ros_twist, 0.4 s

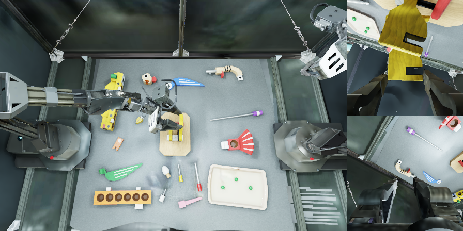R 162 -340 335, 26 20 -94, -62 78 -1, 26. L 67 14 144, -14 -88 -46, 95 1 -30, 49. Camera -146 29 828, 32 1 -95, 1 -100 0

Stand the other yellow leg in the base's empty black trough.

right_twist: {linear: {x: -0.004, y: -0.016, z: -0.024}, angular: {x: -0.01, y: 0.00, z: -0.06}}
right_gripper: {position: 0.026}
left_twist: {linear: {x: 0.000, y: 0.000, z: 0.001}, angular: {x: 0.00, y: 0.00, z: 0.00}}
left_gripper: {position: 0.008}
